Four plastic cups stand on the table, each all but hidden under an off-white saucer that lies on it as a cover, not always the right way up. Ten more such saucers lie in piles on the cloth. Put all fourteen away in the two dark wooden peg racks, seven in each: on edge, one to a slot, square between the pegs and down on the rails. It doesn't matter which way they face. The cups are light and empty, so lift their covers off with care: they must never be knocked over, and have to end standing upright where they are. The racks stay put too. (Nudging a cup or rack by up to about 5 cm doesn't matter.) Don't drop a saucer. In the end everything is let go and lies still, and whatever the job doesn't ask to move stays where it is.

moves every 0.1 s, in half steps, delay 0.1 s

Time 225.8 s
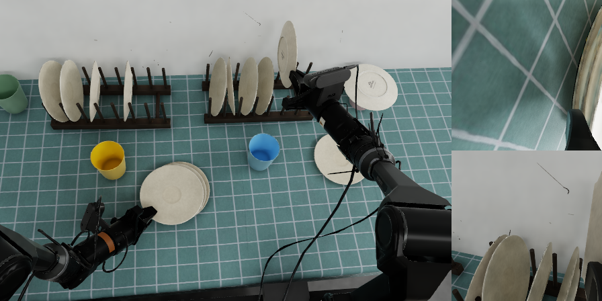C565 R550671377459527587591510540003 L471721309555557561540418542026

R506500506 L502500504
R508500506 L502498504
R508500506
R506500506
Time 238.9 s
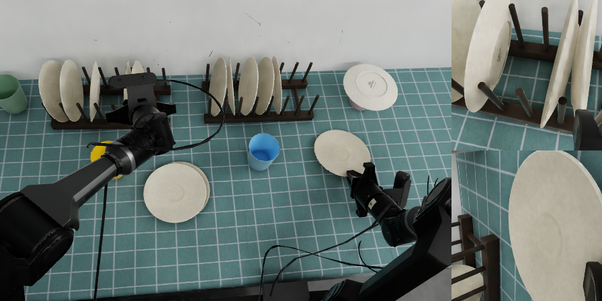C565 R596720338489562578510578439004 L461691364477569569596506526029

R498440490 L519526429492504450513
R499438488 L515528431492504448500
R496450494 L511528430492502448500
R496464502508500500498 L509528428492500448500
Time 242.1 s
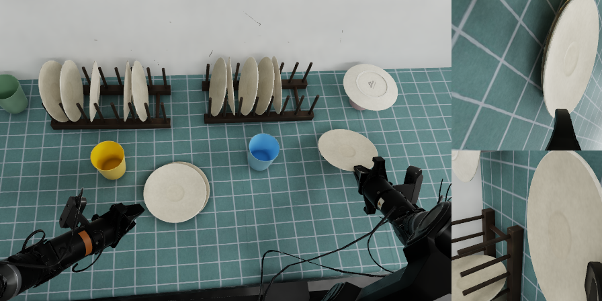C565 R596710336489561578509579439003 L465709306558561555545420541042

L498512494
L498508494
L500504496
hold
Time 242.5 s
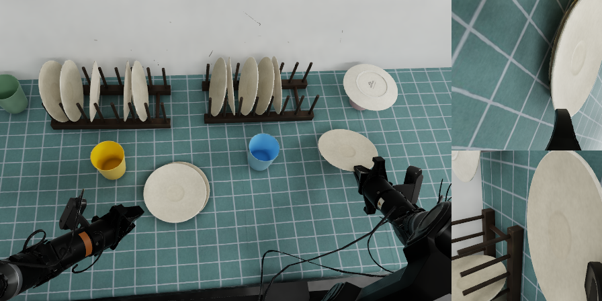C565 R596710336489561578509579439003 L464710305557562554545422542042

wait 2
R498490504500496492498
R494480508501494484498 L500500500
R493464516501490472498
R493456518500488464498
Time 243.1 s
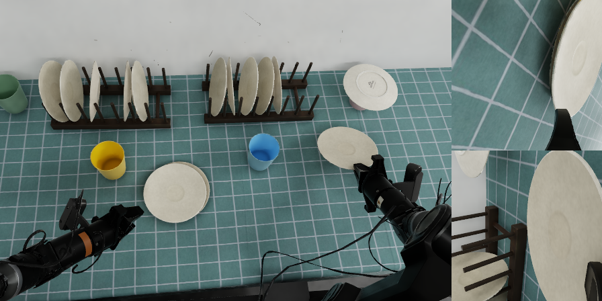C565 R594707338490561579517579441003 L464710305557562554545421542042

R495450522500486456498
R499444526502486452498
R505440532502486450498 L508510496500504498500
R506438536502486450498 L514518493498506494500
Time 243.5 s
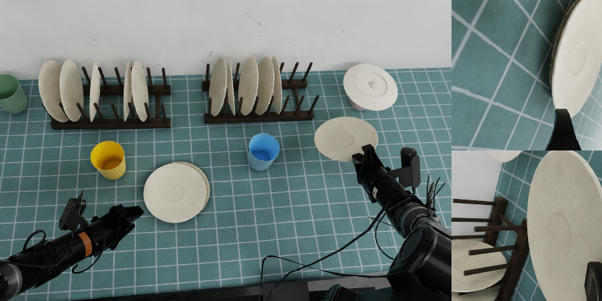C565 R592699341497561579542573445003 L465711305558562553545422542042

R512438543500488450498 L516524493500506492500
R514438547500488450498 L516522497500504490500
R518438551500490450498 L512522501502502490500
R518436553500490448498 L508520504504500490500
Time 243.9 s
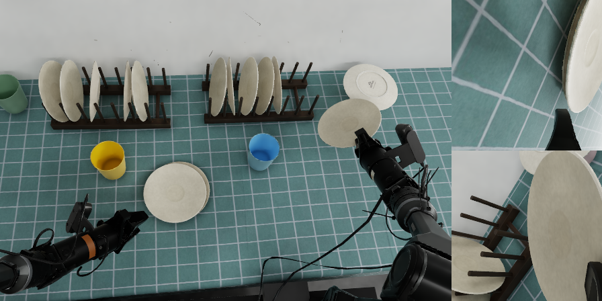C565 R592691348504561580561561450003 L467715303562560551543420542042

R516436555498490448498 L504520506506498492500
R512434557498490448498 L502518510508496494500
R505434558498490448498 L499518514508496496500
R497438560496488448498 L499516518510496498500
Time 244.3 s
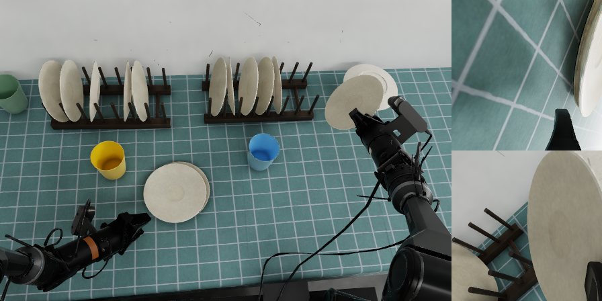C565 R592680358514557581581540458003 L468719304564556553540417540042

R485448561494486448498 L501514522510496500500
R475452561494486450498 L503512526508494500500
R486466543496492464498 L505506520506496500500
R480472541496492464498 L511502525506498500500
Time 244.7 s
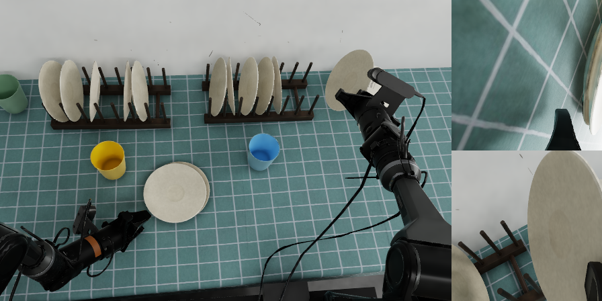C565 R587673367518555582592520466003 L468722306562555556539417539042

R472474547494492464498 L517500527506500500500
R478476541495494468498 L515500525
R474476537495494470498 L515498521
R477478533497496472498 L515498517
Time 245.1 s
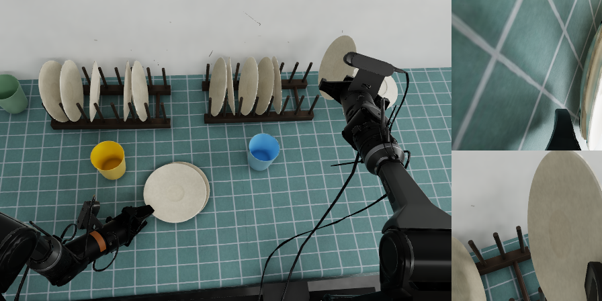C565 R580671374519554582597504474003 L469723310561554558539416537042

R483480529497498472498 L515500515
R487482525497498476498 L511502513
R495484520499500482498 L508504508
R499484516499500484498 L508502506
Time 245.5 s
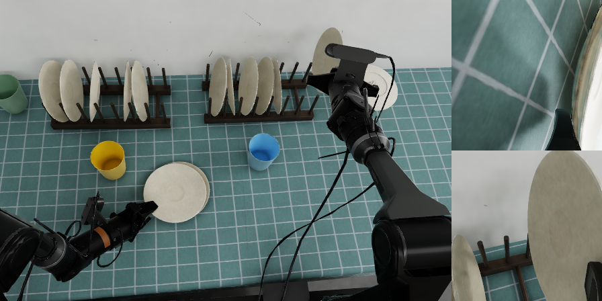C565 R574669379521553582598492480003 L471722312562553559539415535042

R501486514501502486498 L508502506
R503486514501504486498 L508502506
R503484514501504486498 L508500506
R501484514501504486498 L508500506
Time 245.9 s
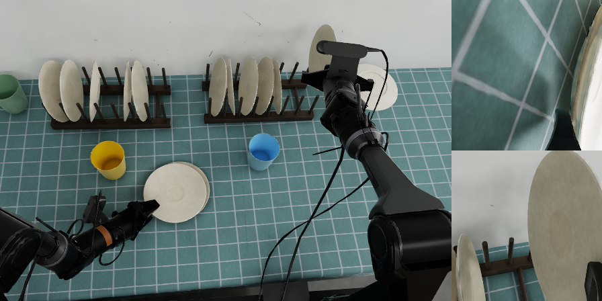C565 R572669381522553582598488482003 L472722313562553558539415535042

R503482514501502486498 L508500506
R508484510501504488498 L508500506
R512484507500504490498 L506500506
R514486505500506492498 L504500504
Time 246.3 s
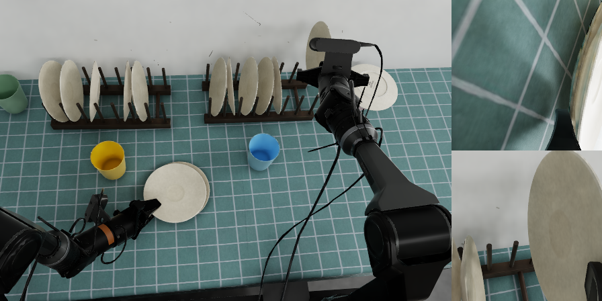C565 R570668382522552582597484485003 L473722313561553558539415536042

R516488503502508494498
R516488503502508496498
R516488503502508496498
R514488503502506496498
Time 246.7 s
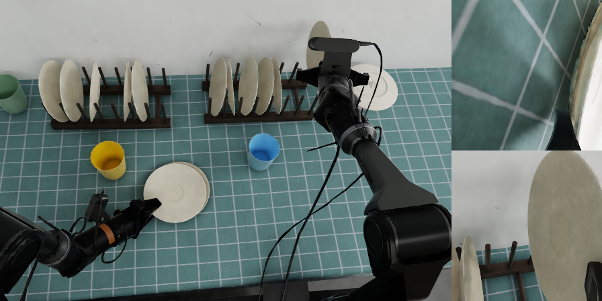C565 R571668382523552582597482484003 L473722314561553558539415536042

R510492502
R504496500
hold
hold
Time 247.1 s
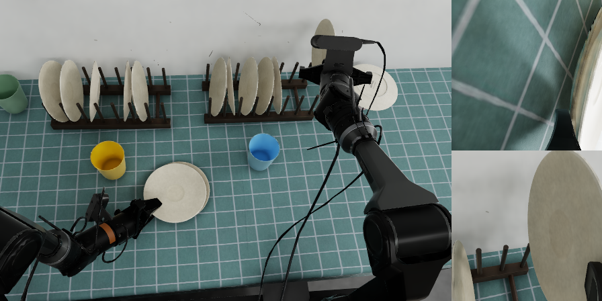C565 R572667382526551582596481481003 L473723314561554558539416537042

hold
hold
R496520500494498500498 L500498500502500500460
R492538500490498500498 L500498500502500500460
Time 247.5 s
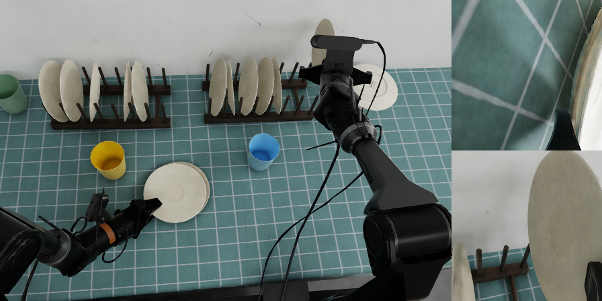C565 R572667382526551582596481481003 L473723314561554558539416537027

R496558502488498503498 L500496500502500500472
R500570502486498505498 L500496500502500500492
R498580502486498507498 L498488500
R496586502486498509498 L498482498
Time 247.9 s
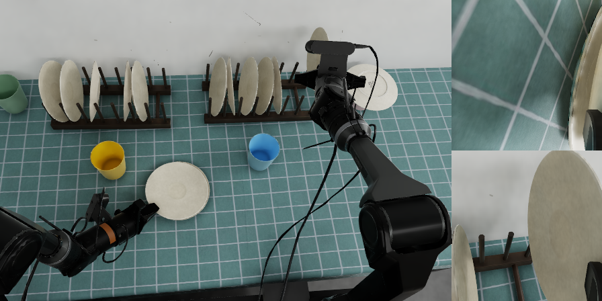C565 R571675383525556579597480484003 L473722314561554558539416537004

R498562500490498508498 L498484498
R498554500492498506498 L498480496
R496548502492498506498 L498478496
R496550500492498506498 L500476496
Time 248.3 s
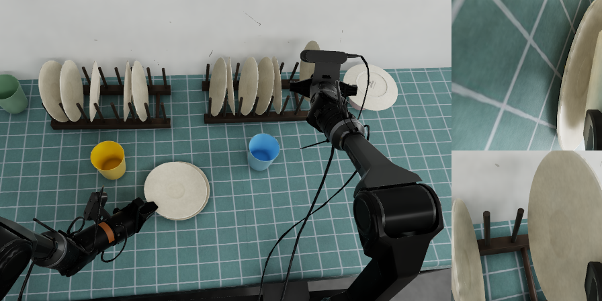C565 R570686384522562575597483485003 L472719314560554559540416536003

R496544500492500504498 L500480496
R498536498494500504498 L502478496
R500530498 L504476498
R498526498 L504476498
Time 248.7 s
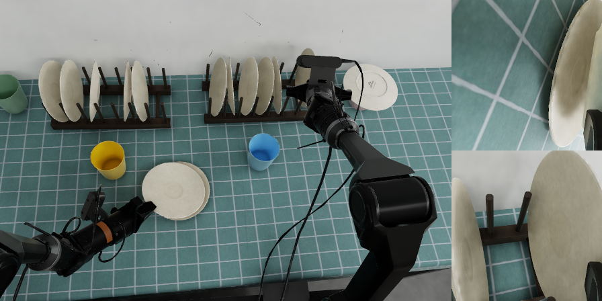C565 R570691384522565573598483486003 L472717313559555558541417538003

R498526498496498502498 L504476498
R498528496494498502498 L504476498
R498528496494500502498 L504478500
R500526498494500504498 L504478500
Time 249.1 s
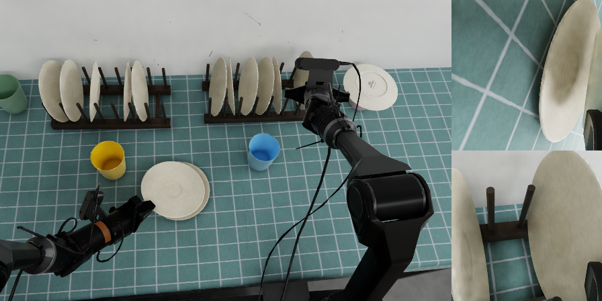C565 R570694384522565573598483486003 L472715313559555558541417538003

R500518498 L504482500
R500510498 L506484502
L506488504
L506488504
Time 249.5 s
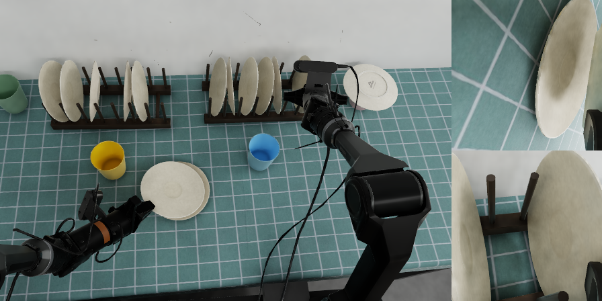C565 R570697384521567571598483486003 L471714313559556558541417538003

L506488504504500496497
L506488504504500496497
L506488504504500496497
L506490504
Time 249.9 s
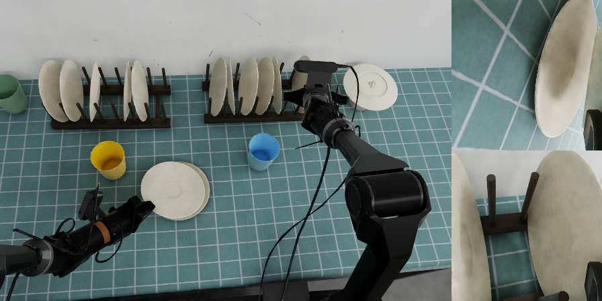C565 R570697384521567571598484486003 L472714313560555558541417538003

L504492504
L504492502
L502494502
hold
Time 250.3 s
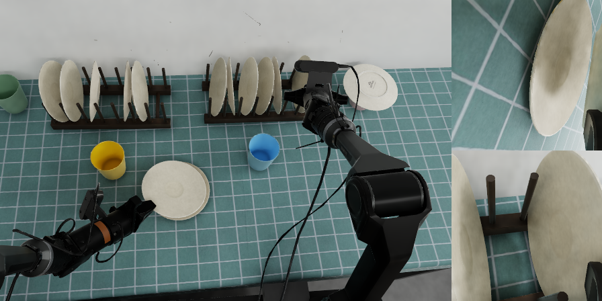C565 R570697384521567571598484486003 L472713313560554558540416537003

hold
hold
hold
R498500500500500500516
R498500500500500500516 L502500498
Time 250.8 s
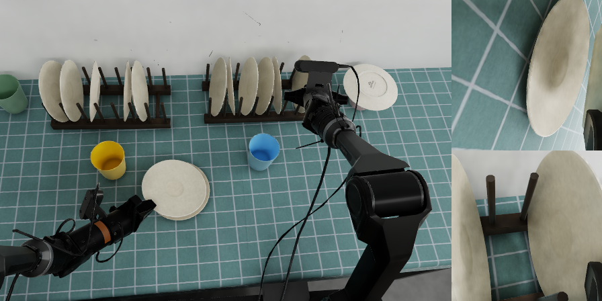C565 R570697384521567571598484486005 L472713313560554559540416537003

R500500500500500500511 L501490512502502504497
L501482524504502510497
R495490484 L502470542505502518497
R489476470 L500466552505504524497
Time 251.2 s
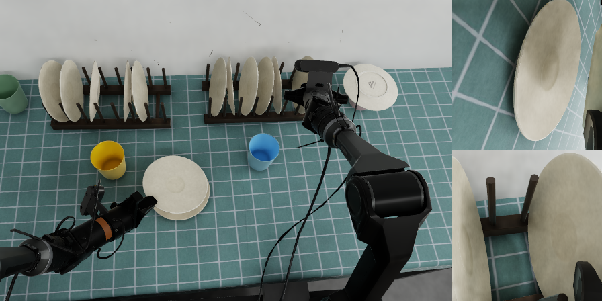C565 R570696384520567572598485486018 L473709317559554560542416534003

R500468458498494494500 L495458558507504530497
R512470452497486486500 L491454560507502532497
R514486463495488486500 L490468544505500524497
R527494473493484482515 L486466543505496526497
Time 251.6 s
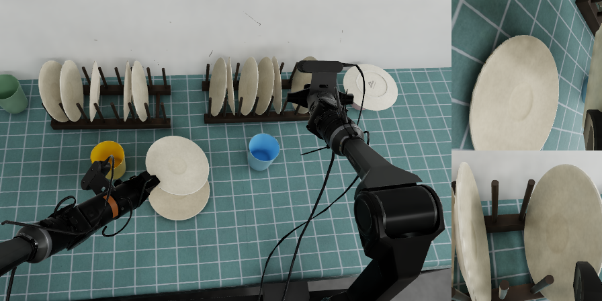C565 R570689379519565573598482490018 L474702325554558561554420528003

R537496478493478476515 L486458549505496530497
R533500481493480480507 L488464540505498526497
R537502484495478478500 L488458542507496526497
R543502484495474474500 L488456546509496530497
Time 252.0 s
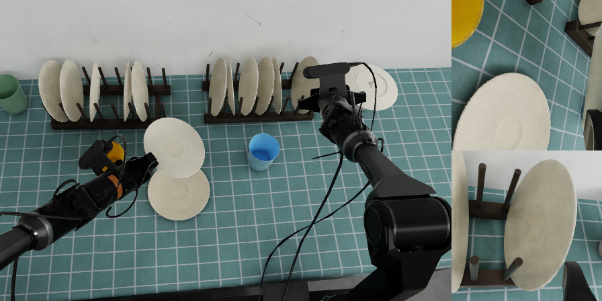C565 R576686376519565574595469503032 L473695333545562565565428524003

R551504484495468468500 L486450555508494536497
R553502484496466464500 L485450557510492538497
R551504484496466464500 L482458555510490538497
R549506482496466464500 L478464555508488540497
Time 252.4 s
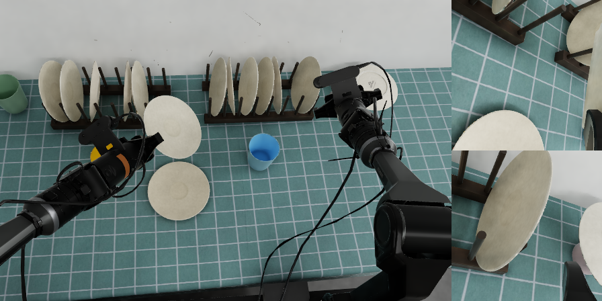C565 R585685375517562576587454518032 L473685343533564570576439520003

R549508482496466462500 L476464555508486538497
R547510482498468462500 L476464553510486540497
R545512482500468462500 L476466551512486541497
R543514482502468462500 L474466551512484541497
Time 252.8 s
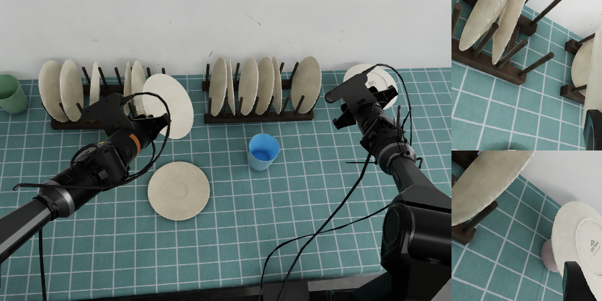C565 R594685372515560579570437535032 L471678351518564575586453520003

R543514482504470462500 L472468551512484541497
R543514482504472464500 L470468549512482541497
R541516482504474462500 L470472547512482541497
R539522480502474464500 L468476547512482541497
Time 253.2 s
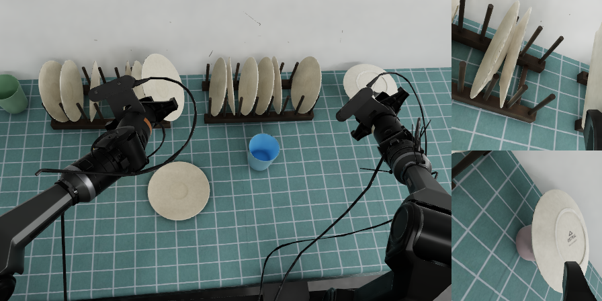C565 R601685370514555582551425542032 L470673358504561579591466521003

R537526480502474464500 L466478545512482541497
R533528481501476468500 L466482539510482538497
R521526485501482476500 L469486529509484530497
R515526487501484480500 L469486523507484526497
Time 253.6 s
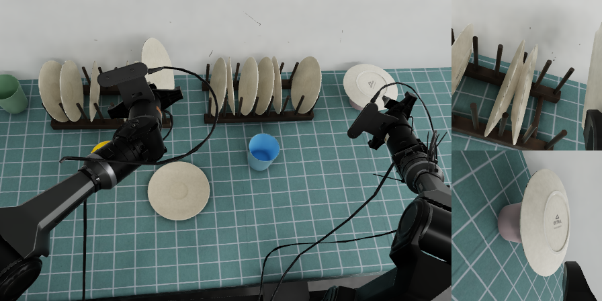C565 R608686368513549586525414545032 L469671366489555583595482524003

R511526488501488482500 L471488519507484524497
R513526489501490484500 L471486517507484524497
R513526489499490486500 L471486515507486522497
R513524489499492488500 L471486517507486522497
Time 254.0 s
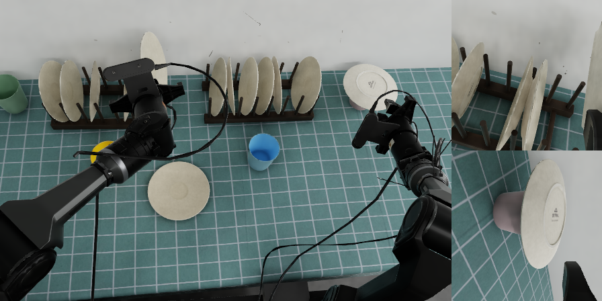C565 R610687367512546588512411545032 L468670369482552583596490527003

R511526486501492488500 L471486517507486522497
R507526486499490488500 L471486515507486520497
R502524490498494494500 L474488509507488516497
R500520494 L476488503505488512497
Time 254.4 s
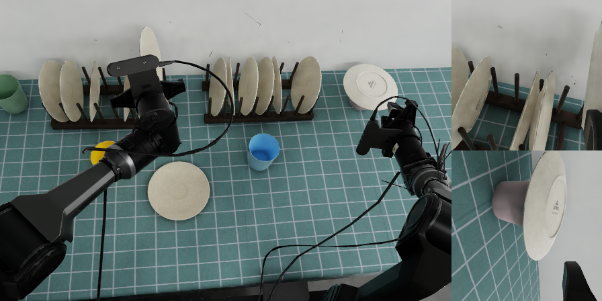C565 R612687366512544589503410544032 L467670371477549584596496528003

R496520494 L478488501506490508497
R496520494 L478488501504490508497
R496522494 L478488501504490508497
R496520494 L480490499504490506497
